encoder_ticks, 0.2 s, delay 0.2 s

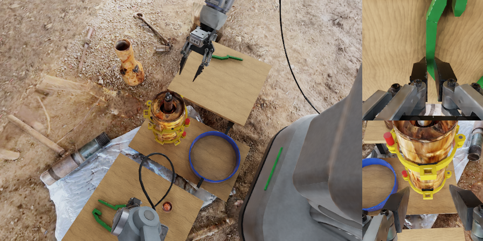R joints -16 29 -34 99 27 -14 -55, 423 -110 350, 5 68 -73, 100 0 8, 50. L joints 36 -29 41 -92 82 -19 37, 416 350 114, 37 4 -93, -11 99 0, 8. Camera 255 238 917, 18 -32 -93, -87 -49 0
1865,2382,1656,3174,2354,1889,1426,50,2452,1721,2519,1005,2976,1829,2466,8

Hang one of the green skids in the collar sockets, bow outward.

1865,2382,1656,3174,2354,1889,1426,50,2440,1753,2507,957,2948,1813,2490,0
